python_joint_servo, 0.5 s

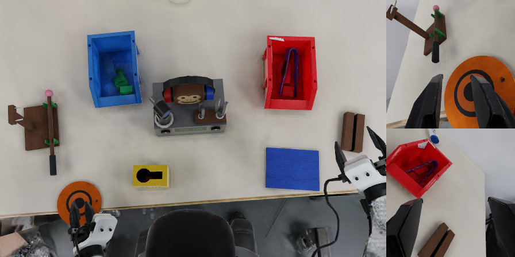R joints 23 -53 -47 -17 27 4 38, 259 -329 182, 95 17 -26, 30 -74 60, 62. L joints 52 51 -10 -49 -1 18 49, 145 252 56, 88 34 -33, 1 -71 -71, 27. Camera 89 -1 922, 26 0 -97, -2 -100 0
right.servo_j([0.397, -0.925, -0.827, -0.299, 0.472, 0.074, 0.660])
right.gripper.move(0.062)
left.servo_j([0.905, 0.887, -0.175, -0.847, -0.024, 0.315, 0.856])
left.gripper.move(0.027)

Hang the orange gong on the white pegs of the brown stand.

right.gripper.move(0.063)
left.servo_j([0.905, 0.767, -0.476, -0.426, 0.551, 0.248, 1.207])
